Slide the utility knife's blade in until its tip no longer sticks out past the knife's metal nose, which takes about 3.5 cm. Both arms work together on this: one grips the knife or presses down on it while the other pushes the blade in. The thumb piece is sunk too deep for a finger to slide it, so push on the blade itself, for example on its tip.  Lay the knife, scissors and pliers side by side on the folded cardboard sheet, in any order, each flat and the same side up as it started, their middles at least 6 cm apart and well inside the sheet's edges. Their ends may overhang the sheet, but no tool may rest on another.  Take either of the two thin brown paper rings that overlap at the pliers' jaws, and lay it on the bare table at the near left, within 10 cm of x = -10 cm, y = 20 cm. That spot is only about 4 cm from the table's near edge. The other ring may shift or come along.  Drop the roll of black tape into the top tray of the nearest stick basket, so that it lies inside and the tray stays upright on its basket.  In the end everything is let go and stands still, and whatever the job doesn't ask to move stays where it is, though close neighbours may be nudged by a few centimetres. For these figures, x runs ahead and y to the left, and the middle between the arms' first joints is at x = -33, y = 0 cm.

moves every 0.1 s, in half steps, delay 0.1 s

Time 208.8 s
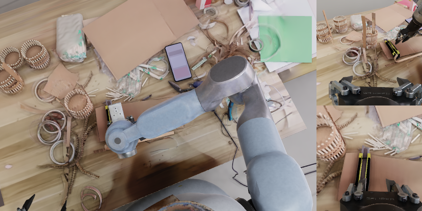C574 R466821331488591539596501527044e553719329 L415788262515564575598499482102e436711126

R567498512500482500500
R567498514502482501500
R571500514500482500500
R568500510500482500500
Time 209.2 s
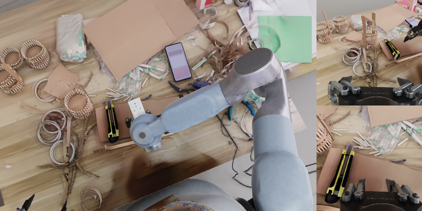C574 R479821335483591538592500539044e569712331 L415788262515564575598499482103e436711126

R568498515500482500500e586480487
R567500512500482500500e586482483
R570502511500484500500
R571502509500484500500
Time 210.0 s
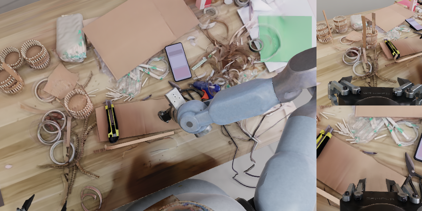C574 R506821341473590533579500562044e599700325 L415788262515564575598499482103e436711126

R571502514500484500500
R568502515500484500500
R568504519501486498500
R559504521500490500500
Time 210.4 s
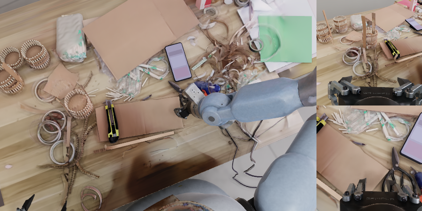C574 R519822344469590530570500571044e611695318 L415788262515564575598499482103e436710126

R545506517500494500500
R536508517
R528506515
R527506517e515502487
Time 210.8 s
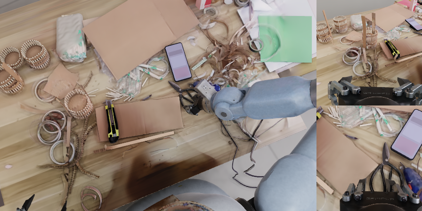C574 R527823347468590528567501574044e616692315 L415788262515564575598499482103e436710126

R522506515e512504488
R517506510
R514506507
R513504506
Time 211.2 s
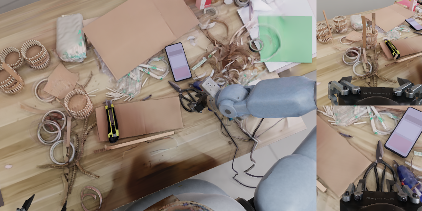C574 R530824349468590529567500574044e618692313 L415788262515564575598499482103e436710126

R513504506
R513504506
R514506507
R511506505
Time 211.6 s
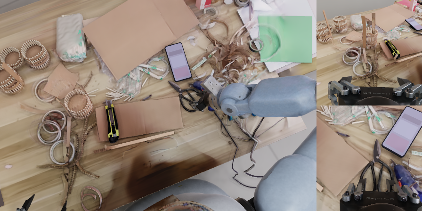C574 R532824351468590529567500574044e618692313 L415788262515564575598499482103e436710126

R508504502
R504502500
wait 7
R496512503500498500500
R492522507
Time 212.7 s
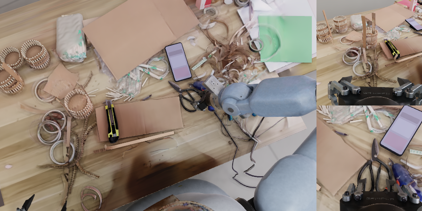C574 R533825351468590529567500574044e618692313 L415788262515564575598499482103e436710126

R490526506
R494516504
R495512502
R492512503
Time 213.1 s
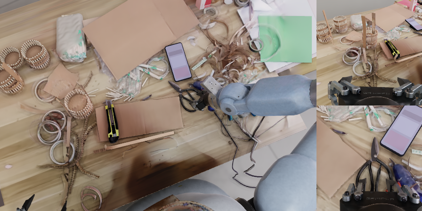C574 R532829353468590529567500575044e616694314 L415788262515564575598499482103e436710126

R490514502
R493512501
R493512501
R493512501
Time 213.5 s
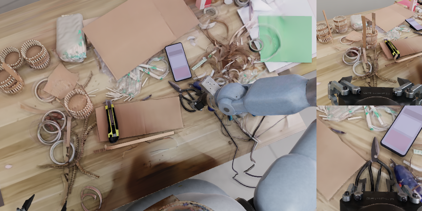C574 R531831353468590529567500575044e614696316 L415788262515564575598499482103e436710126

R493510501
R496506500
hold
hold
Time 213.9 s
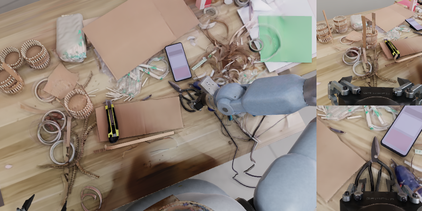C574 R531832354468590529567500575044e613696316 L415788262515564575598499482103e436710126

hold
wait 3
R499500497500500500460
R499500497500500500460
R499500497500498500467
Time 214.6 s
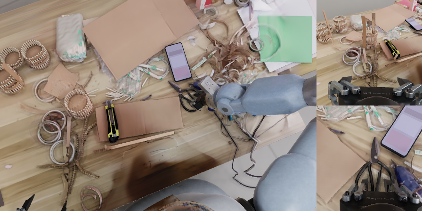C574 R530832354468590529567500575030e613697316 L415788262515564575598499482103e436710126

R499500497500498500475
R499500497500500500475
R501500498500500500475
R502500492500504500490
R502498486500508500490
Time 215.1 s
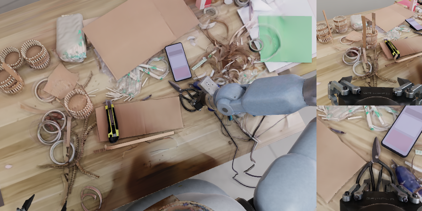C574 R530832353468590529567500574026e613697316 L415788262515564575598499482103e436710126

R505498471498518499490
R507498461500526500490
R504490458499524502490
R503482461499520502490
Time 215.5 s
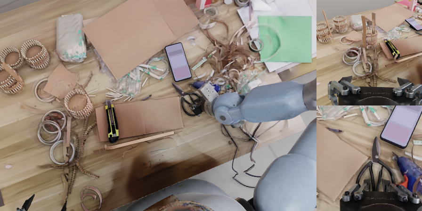C574 R532832348473590533576500565026e614698315 L415788262515564575598499482103e436710126

R496462480502514501490
R488448488502508501490
R465454495501510503490
R443470493503514504490e483526508
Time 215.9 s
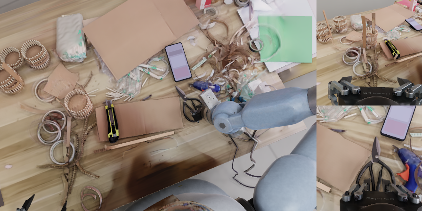C574 R532827342477591535582499557026e615697314 L415788262515564575598499482103e436710126

R426482489503514504490e465546519
R426492483501518503490
R425494486503518504490
R425494486503518504490
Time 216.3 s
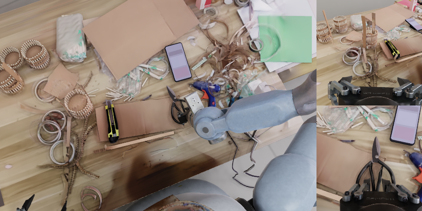C574 R519824339480590538588500547026e608705318 L415788262515564575598499482103e436710126

R429496486504518502490
R430496489504518502490
R430496489502520501490e438562504
R431496492502520501490e436562499
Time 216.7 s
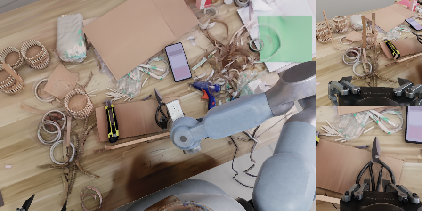C574 R505824335485590542593499535026e595715322 L415788262515564575598499482103e436710126

R428498488501520503490
R432498490504520502490
R435502492504516502490
R444506491502512501490
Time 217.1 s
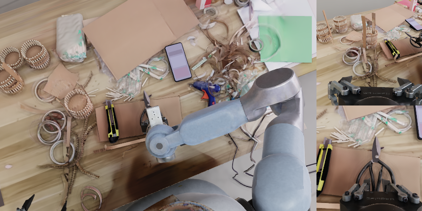C574 R491824331490589544597500523026e581726322 L415788262515564575598499482103e436710126

R463506498502510501490
R471510502
R479514503
R480514504
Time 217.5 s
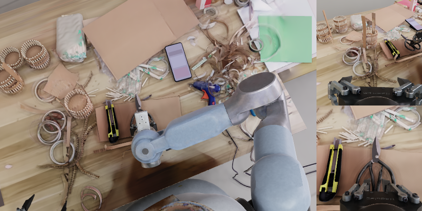C574 R483826329491589545598500519026e571730321 L415788262515564575598499482103e436710126

R483510503e474496508
R485508504e475492510
R487502509
R491504509
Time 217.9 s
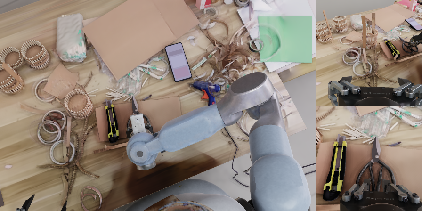C574 R480828328491589545598500519026e567731321 L415788262515564575598499482103e436710126

R494506508
R493508506
R496510505e483490508
R496506505e487488509
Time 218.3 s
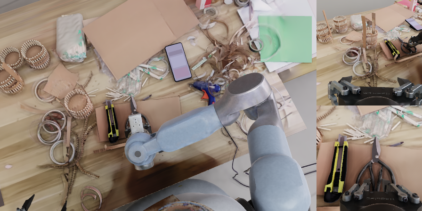C574 R479830328491589545598500518026e565731321 L415788262515564575598499482103e436710126

R498498510
R500498509
R500498509
R500496509
R500496509
R501498507
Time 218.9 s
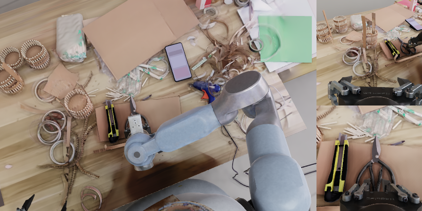C574 R478831328491589545598500519026e563730322 L415788262515564575598499482103e436710126

R500498504
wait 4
R500498500500500500515
R500498500500500500515
R502482496500500500514
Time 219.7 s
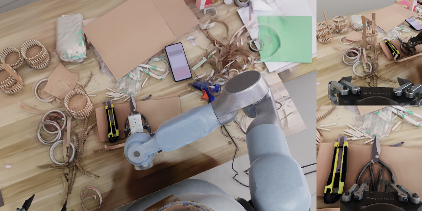C574 R478830329491589545598500518031e564730323 L415788262515564575598499482103e436710126

R506468492500500500505
R519460493e515468520
R533462496e527460522
R553474505
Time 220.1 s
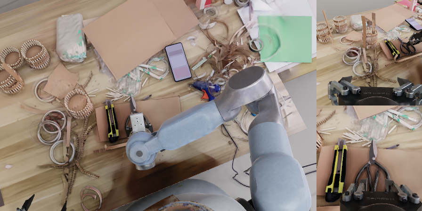C574 R481824328492589546598500517040e566726325 L415788262515564575598499482103e436710126

R564486506
R568494510
R566492509
R567492512
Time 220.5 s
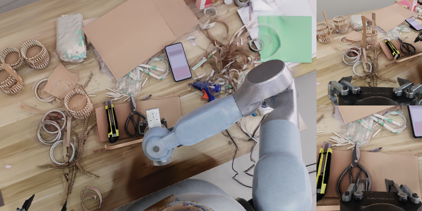C574 R494821331492589546599500517040e578720326 L415788262515564575598499482103e436710126

R568492510
R566494509498500499500
R567496507496504498500
R567498507496510500500
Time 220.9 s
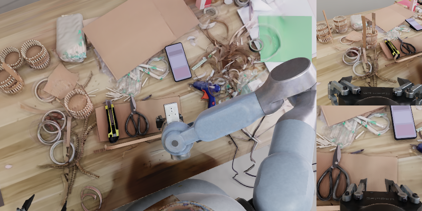C574 R508820335492589545599500516040e591714324 L415788262515564575598499482103e436710126

R568500506496514500500
R569502504495518502500
R570502502493518501500
R572502503494518499500
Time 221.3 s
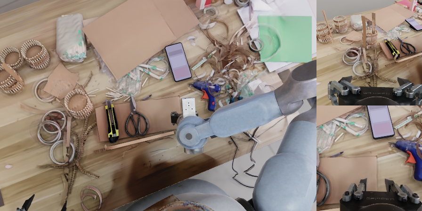C574 R522819337497590543600501505040e602709320 L415788262515564575598499482103e436710126

R569502504494520499500e551486467
R570504502493520501500e552488465
R570504502493520501500
R570504502494520499500
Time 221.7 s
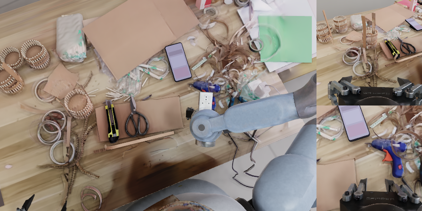C574 R536819339503592540600501491040e612705315 L415788262515564575598499482103e436710126

R568502506496518500500
R570502507495518502500
R573504506493520501500
R568506510496516500500
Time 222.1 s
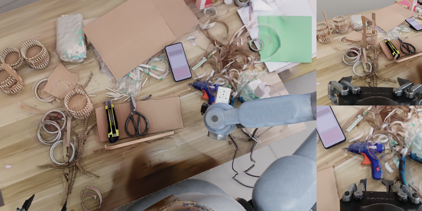C574 R550819340507593536597501477040e620699309 L415788262515564575598499482103e436710126

R560508513498510499500
R546510506496508498500
R535510505e515496483
R530510507e515498483
